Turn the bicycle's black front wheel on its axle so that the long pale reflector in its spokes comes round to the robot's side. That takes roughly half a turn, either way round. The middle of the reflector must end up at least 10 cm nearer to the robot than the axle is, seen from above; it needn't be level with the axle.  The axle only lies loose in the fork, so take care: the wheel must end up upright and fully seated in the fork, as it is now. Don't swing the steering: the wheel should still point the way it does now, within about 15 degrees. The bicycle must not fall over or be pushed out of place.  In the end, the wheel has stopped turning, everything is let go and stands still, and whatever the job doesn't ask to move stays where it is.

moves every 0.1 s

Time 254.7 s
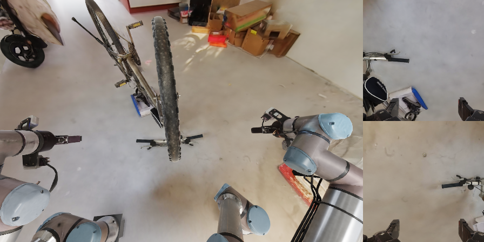C555 R608642337494588548401499489087 L380640317497586550400501493088

L504496506501500498460
L509492513503500497460
L521482529506500492460
L531473543509500488490
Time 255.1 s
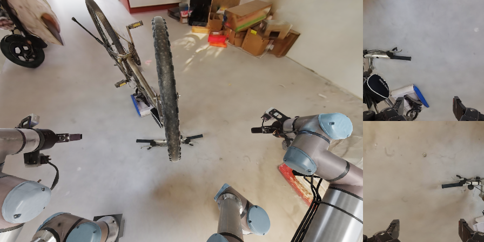C555 R608642337494588548401499489087 L382638320500585552400504493067

L542463557512501484460
L550456567514502481460
L556451573516503479460
L559447577517504477460
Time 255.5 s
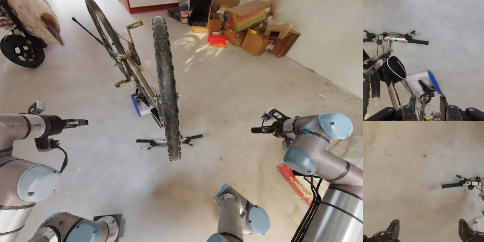C555 R608642337494588548401499489087 L393628335512578561402519495030

L562445577517505477463
L563443577517506476478
L564442576517507476490
L565441575517508475493
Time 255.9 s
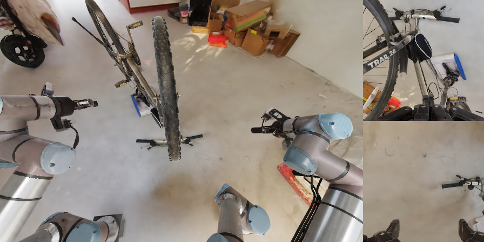C555 R608642337494588548401499489087 L408615354529564571408538504001

L567440573518510475500
L568440571518511475500
L571440568519513474500
L572440566520515474500
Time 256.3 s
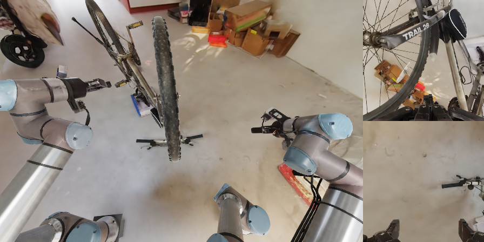C555 R608642337494588548401499489087 L424600371547545576418555519000

L575443561521519473500
L578446557523522472500
L573456547522523474500
L568465537522524477500
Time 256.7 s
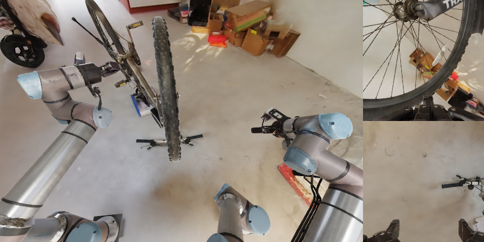C555 R608642337494588548401499489087 L442587386567518572437566542000

L554478525518520482500
L542487516514516487500
L527494509509511492500
L516498505505507495500
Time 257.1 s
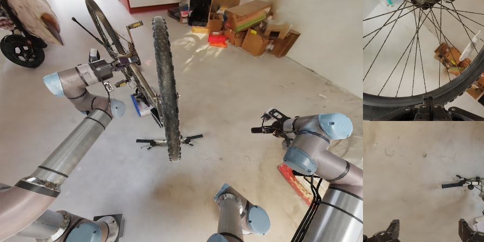C555 R608642337494588548401499489087 L453583390578500563453566558000

L509499502503504498500
L504500501
L502500501
hold
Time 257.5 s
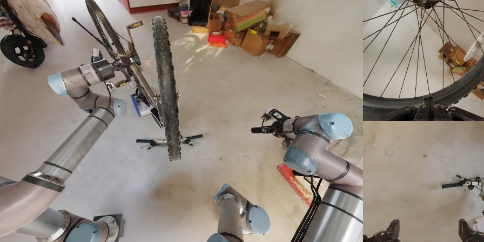C555 R608642337494588548401499489087 L455582391579498561455566561000

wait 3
L506502507499500498500
L511504513497500497500
L524508527494500495500
L535511539492500493500
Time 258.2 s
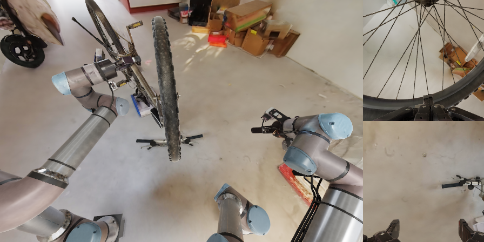C555 R608642337494588548401499489087 L457583394579498561457568559000

L546513549491500493500
L554513556490500492500
L556511555492500494500
L556508552494500495500
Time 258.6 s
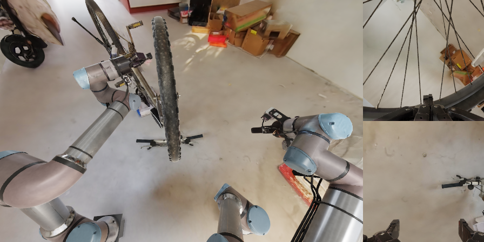C555 R608642337494588548401499489087 L469586407579497561461574554000

L550505544496500497500
L544503537497499498500
L536502528
L529501523
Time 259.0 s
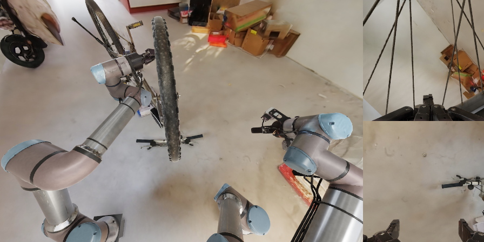C555 R608642337494588548401499489087 L480587416579497561462576552000

L520499513501500501500
L513496506502500502500
L509490496505500504500
L506485489508500507500
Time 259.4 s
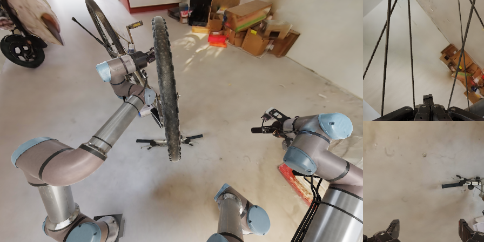C555 R608642337494588548401499489087 L484586418579497561461575554000

L506476478513500510500
L505466468518500513500
L507459454523501517500
L508455444527502520500
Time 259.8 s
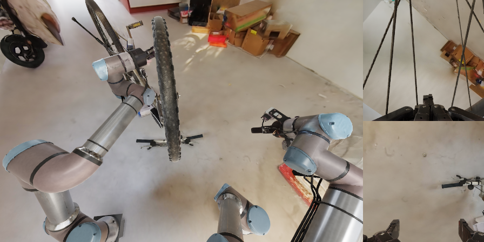C555 R608642337494588548401499489087 L485579411579497561454562563000

L510455431531504523500
L512456420534505524500
L514463411537506525500
L515470404538507525500
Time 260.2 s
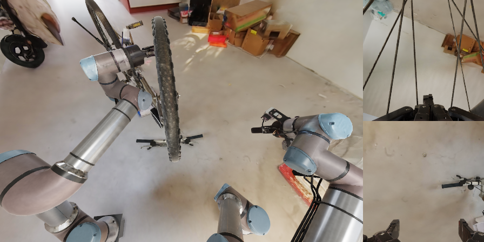C555 R608642337494588548401499489087 L488569394582497557447533578000

L516481399540507525500
L517490396541508525500
L517502396543508525500
L517512396544508525500
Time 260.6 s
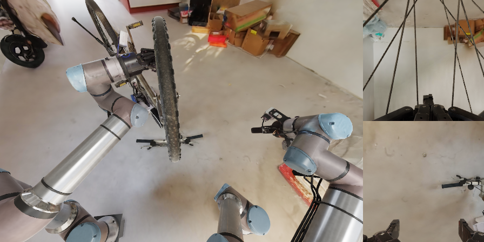C555 R608642337494588548401499489087 L493565369586497550450493586000

L516525399545508524500
L516535401546507524500
L515547407547506523500
L515555411548505523500
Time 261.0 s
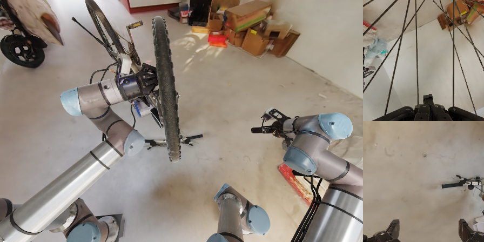C555 R608642337494588548401499489087 L497573346590497544461452578000

L514566419549503522500
L513573426549502522500
L511582436549501522500
L510588444549500522500
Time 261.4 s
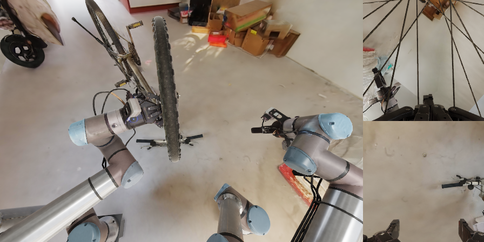C555 R608642337494588548401499489087 L501590328591497540475419552000

L508592456549499521500
L506595465549499521500
L504594477547499520500
L503593486545498520500
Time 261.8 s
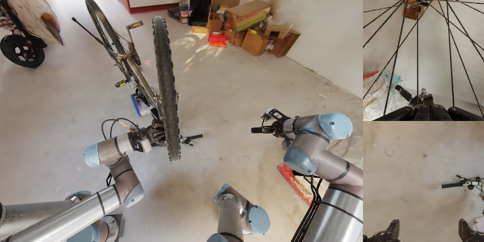C555 R608642337494588548401499489087 L503612319592497540491402515000

L501588495542498518500
L500583502539498517500
L499574508535499516500
L498567512532499514500
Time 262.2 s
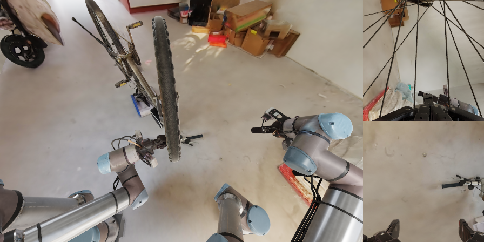C555 R608642337494588548401499489087 L504632319591497540505402481000

L497557514528499513500
L497550515525499511500
L497540514520499509500
L498533513517500507500
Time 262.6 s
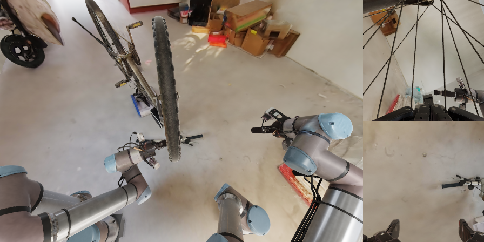C555 R608642337494588548401499489087 L503644322591497540515409461000

L498525510512500505500
L498518508509500504500
L497511505505500503500
L496506502503500502500
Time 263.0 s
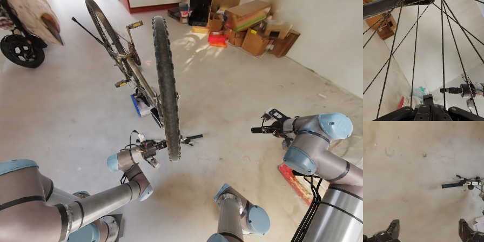C555 R608642337494588548401499489087 L503649324592498540518413453000

L492504499
L488502496
L481502492
L474501489
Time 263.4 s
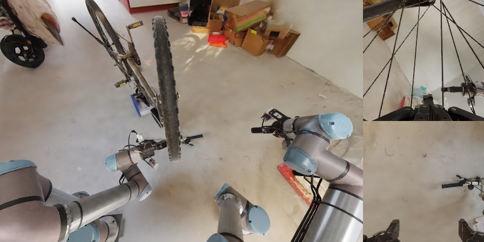C555 R608642337494588548401499489087 L501650324592498540519414453000

L469501486
L465501484
L467501485
L469500486
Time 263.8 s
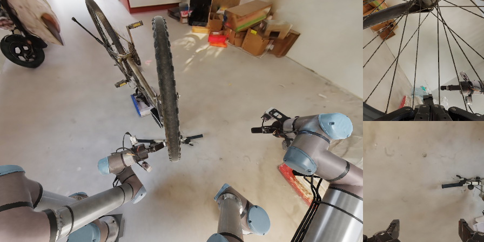C555 R608642337494588548401499489087 L493650321592498540519414453000

L478500490
L485500493
L491500496
L495500498
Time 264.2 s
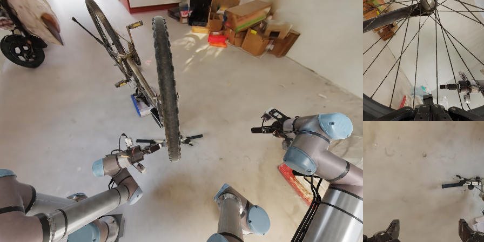C555 R608642337494588548401499489087 L489650319592498540519414453000

L497500499
hold
hold
L492497496500499499540
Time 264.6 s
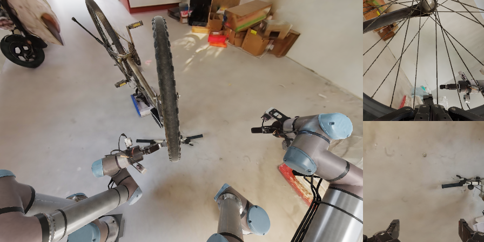C555 R608642337494588548401499489087 L488650319592498540519414453000

L486495494500499499540
L473490489500499500540
L462487485500498500540
L453484481500498500540
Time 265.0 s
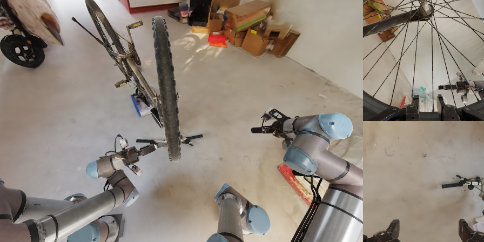C555 R608642337494588548401499489087 L482648316591497541519414453035

L448482479500498500540
L446482478500498500540
L446482478500498500540
L454485481500498500537
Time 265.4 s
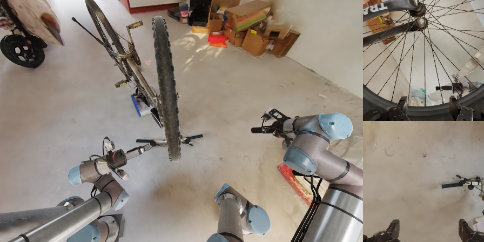C555 R608642337494588548401499489087 L471644312591497542519414453065

L462488484500499500522
L475492489500499500510
L485495493499500500508
L492498496
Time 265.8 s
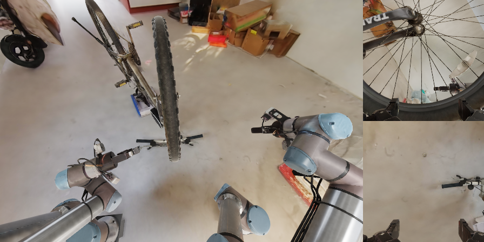C555 R608642337494588548401499489087 L463641308590497543520414453088

L496499498
hold
hold
hold
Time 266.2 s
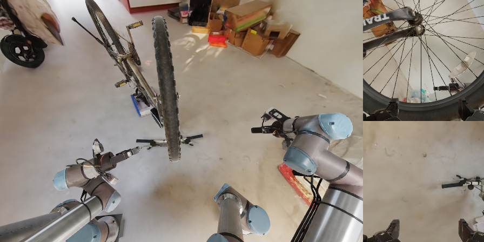C555 R608642337494588548401499489087 L462641307590497543520414453088

hold
hold
hold
hold
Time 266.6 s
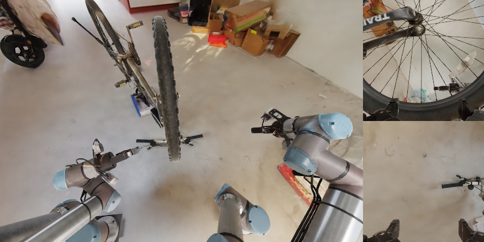C555 R608642337494588548401499489087 L462641308590497543520414454088

hold
hold
hold
hold
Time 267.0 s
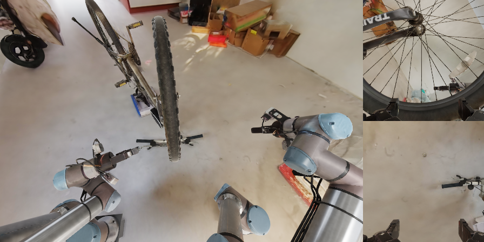C555 R608642337494588548401499489087 L462641308590498543520414454088

hold
hold
hold
hold
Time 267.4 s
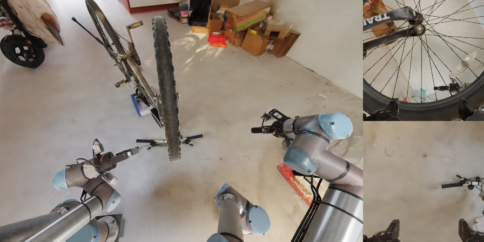C555 R608642337494588548401499489087 L462641308590498543520414454088

done
